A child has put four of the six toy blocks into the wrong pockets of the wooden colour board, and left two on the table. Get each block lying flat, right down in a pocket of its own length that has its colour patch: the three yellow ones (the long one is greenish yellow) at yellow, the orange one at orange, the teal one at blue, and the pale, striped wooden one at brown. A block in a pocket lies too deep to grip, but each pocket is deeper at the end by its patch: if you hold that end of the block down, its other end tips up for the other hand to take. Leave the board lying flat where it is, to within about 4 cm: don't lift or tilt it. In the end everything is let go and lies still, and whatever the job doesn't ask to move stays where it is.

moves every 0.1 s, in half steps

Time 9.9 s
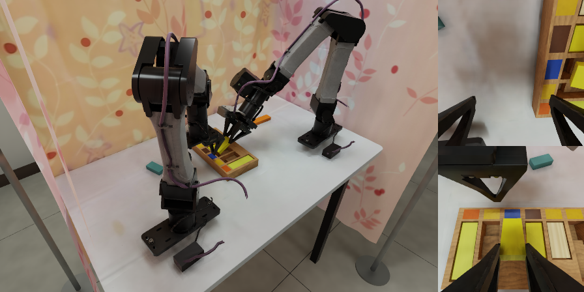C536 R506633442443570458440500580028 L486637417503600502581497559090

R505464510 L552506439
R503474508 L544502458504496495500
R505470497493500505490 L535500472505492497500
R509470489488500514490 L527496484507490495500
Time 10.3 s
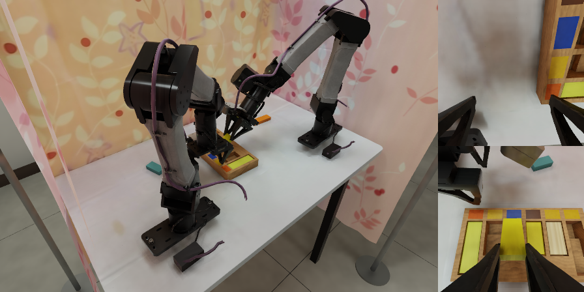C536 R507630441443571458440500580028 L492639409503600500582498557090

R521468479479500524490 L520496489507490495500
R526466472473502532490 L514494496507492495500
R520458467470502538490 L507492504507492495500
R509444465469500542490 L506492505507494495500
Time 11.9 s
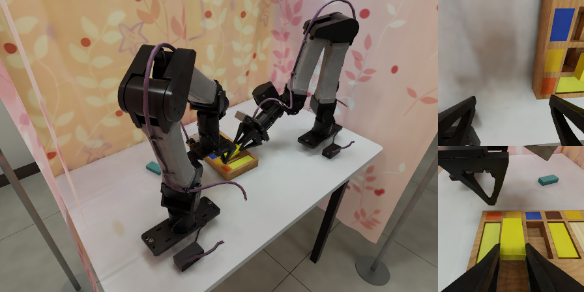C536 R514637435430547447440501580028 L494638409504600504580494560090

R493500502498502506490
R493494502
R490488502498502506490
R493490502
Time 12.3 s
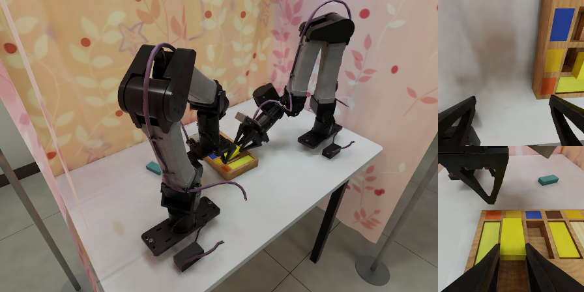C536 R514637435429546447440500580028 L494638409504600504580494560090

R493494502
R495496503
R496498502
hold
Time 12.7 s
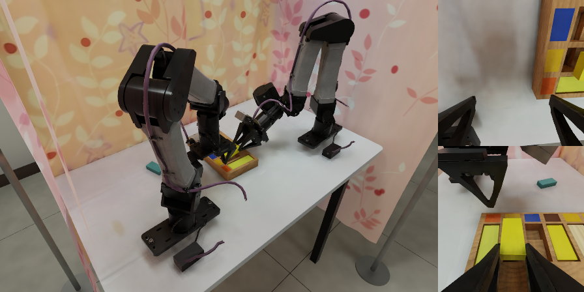C536 R513636435428545447441500581028 L494638409504600504580494560090

hold
hold
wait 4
R499500502502500501490
R499508502
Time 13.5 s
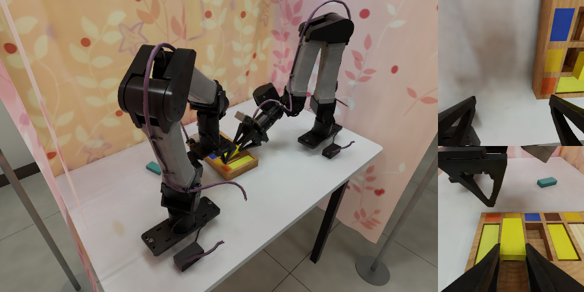C536 R513637435428545447441501581028 L494638409504600504580494560090

R497516500
R497516500
R496512499
R493506499
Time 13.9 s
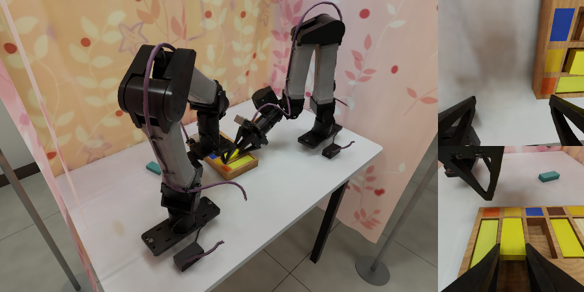C536 R513640435429546447441501581028 L494638409504600504580494560090

R493508499500498506490
R493510499498498506490
R493502499499498507490
R497500497
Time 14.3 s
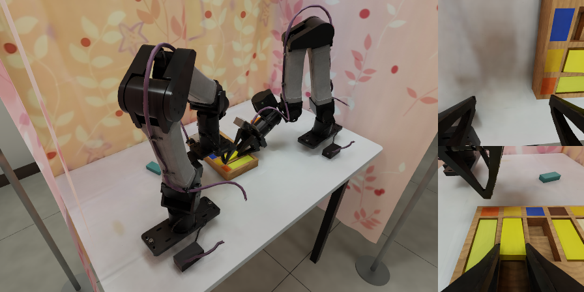C536 R512642434428544446440501580028 L494638409504600504580494560090

hold
hold
hold
R498500499500500500516 L512506510
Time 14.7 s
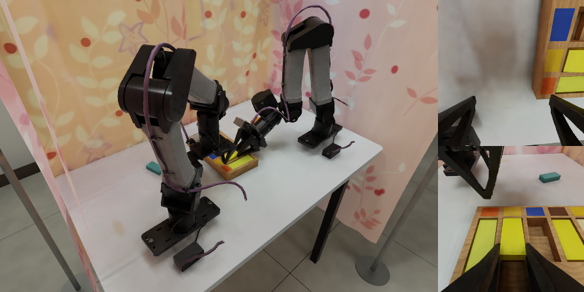C536 R512642434428544446440501580029 L494638409504600504580494560090

R500500500500500500516 L527512521
R500498500500500500512 L535516527
L538510538504496498500
R500478500 L527498539508494497500
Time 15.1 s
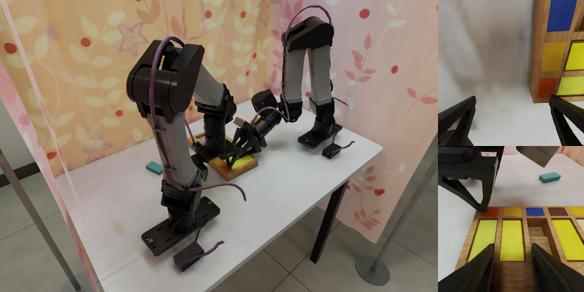C536 R512642434428544446440501580043 L498642409503600500581498558090

R500456500 L518492534510494498500
R510450495508500491500 L509490523508494497500
R519462490514500478500 L507490519507496498500
R533502492524502460500 L506490518506496500500
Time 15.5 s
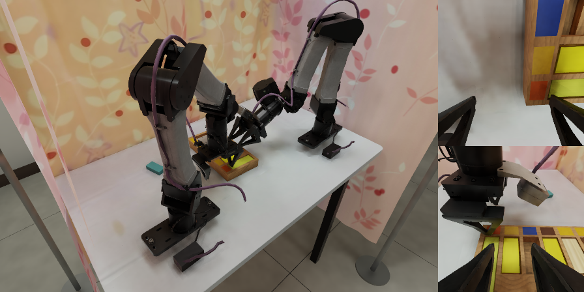C536 R511629433427542446440497580043 L499642411504600501581496559090

R548540494531502445500 L507490516506496500500
R557562499536504439500 L505492515
R560562504539506439500 L502496510
R557554507537506445500 L499498504
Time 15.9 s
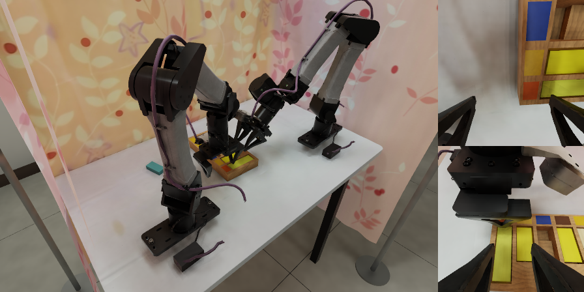C536 R516632429439564452438500578043 L500641413505600504580494560090

R551544512536508452500
R542548515528508464500 L499506502499500502500
R534548516522506471500 L497512500496500502500
R525542516515506479500 L498514499
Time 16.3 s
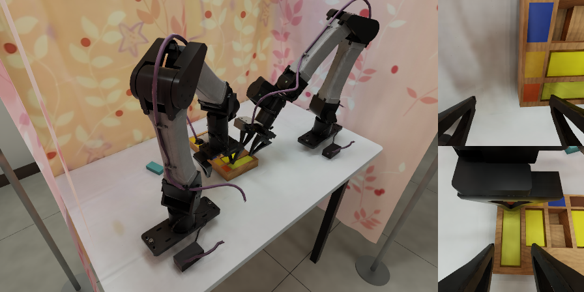C536 R521637429450577461438501579043 L500642413504600503580496560090

R515534513512506486500 L500514500496500502500
R508524507508504494500 L499512502
R505522507505504497500 L500514500496500502500
R503518505 L500510500
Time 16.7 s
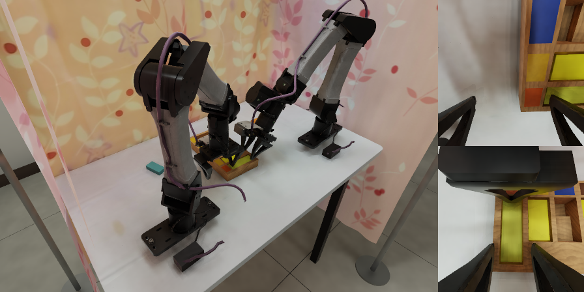C536 R522641430453580463439501579043 L500644413503600501580497560090

R503512505 L500512500
R506510505 L500514500496500502500
R508510507 L500514500
R508512507 L498512499
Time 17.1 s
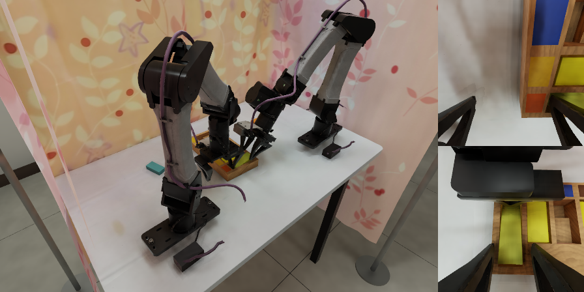C536 R521641430452580463439500579043 L500646413502600499580499561090

R509512505 L500504500
R509510505
R505506504
hold
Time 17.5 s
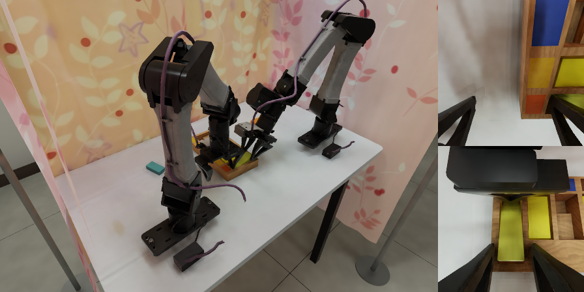C536 R522642430452581465440500580043 L500646413502600499580499561090

hold
hold
hold
R502500501498500499477
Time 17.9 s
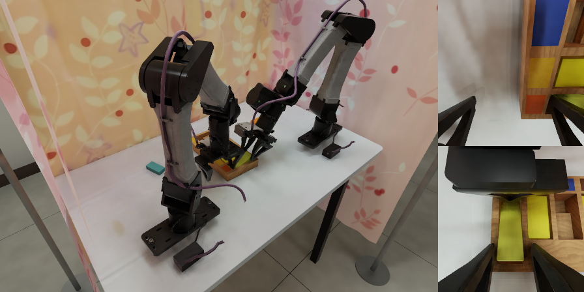C536 R522642431452581465440500580038 L500646413502600499580499561090

R500500500498500499477
R500500500498500499487
R500500500500500500492
R500500500500500500492
R500500500501500498492
L498482499503502497500
L498462499505500497500
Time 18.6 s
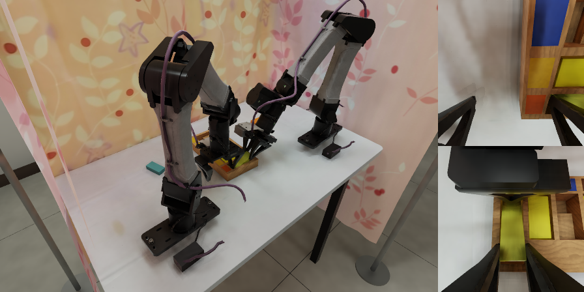C536 R522642430453581464440500580028 L500646413502600499580499561090

R502482504 L480440486508500497500
R502464507500502500490 L464422477510500495500
R503446508 L441438489505500497500
R500430506 L424464506
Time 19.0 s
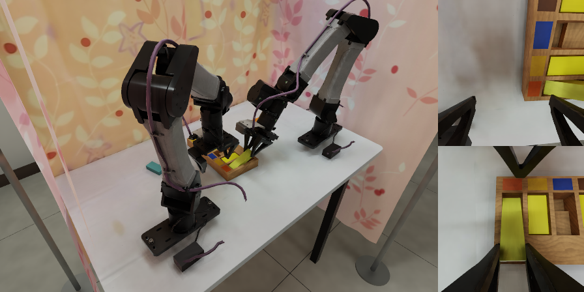C536 R523638431454581465440500580028 L494636413504600506577493563090

R497438503 L437486509494506500500
R499452504 L450496531496510499500
R505466504 L457502547498514499500
R502468504 L460504558500512497500
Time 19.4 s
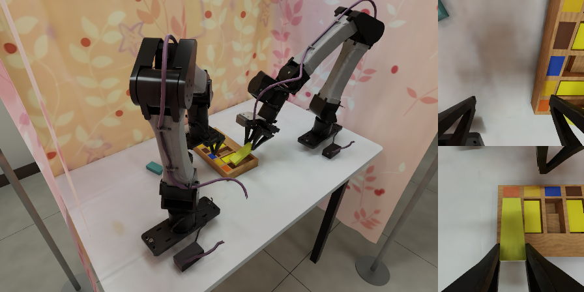C536 R524633431454582465440501580028 L484636418503600502577497564090

R486470517498500506490 L457504566503510497500
R470474529497500510490 L457502571505510497500
R466480534494498510490 L460502571505510497500
R456482539492492512490 L464504567505510497500
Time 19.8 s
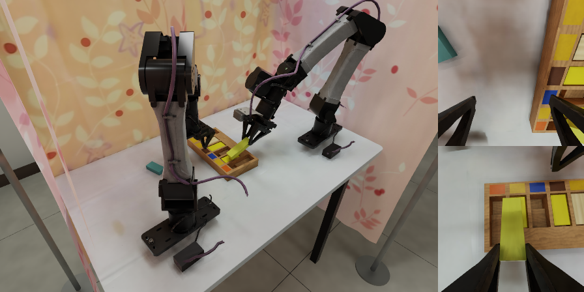C536 R522633438453582468444501583028 L477637429502600502577497563090

R447484544490490515490 L466502561505508497500
R436482547489488519490 L467502556504508495500
R430478548488486524490 L474500546503506497500
R428476547488484526490 L480500536503506497500
